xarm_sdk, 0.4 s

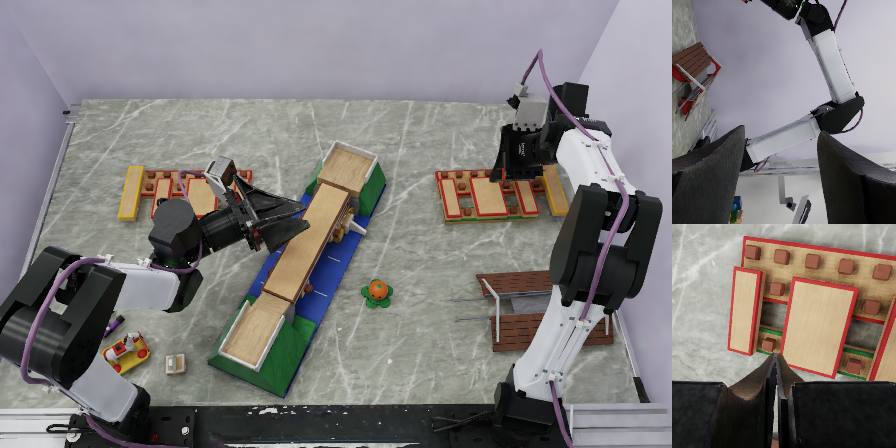R 452 -337 114, 50 33 -80, 19 -94 -27, 0. L 288 36 229, 45 -89 9, -3 9 100, 53. Camera -189 9 974, 52 -4 -85, -2 -100 3
right.set_servo_cartesian([451.9, -336.7, 113.6, -161.4, -32.6, 1.0])
right.set_gripper_position(0)
left.set_servo_cartesian([287.7, 36.3, 229.2, 84.7, 1.0, 26.5])
left.set_gripper_position(518)

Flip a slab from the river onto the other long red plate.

right.set_servo_cartesian([452.7, -251.6, 139.9, -141.2, -49.4, 0.3])
left.set_servo_cartesian([287.8, 36.2, 229.3, 84.7, 0.9, 26.5])
left.set_gripper_position(519)
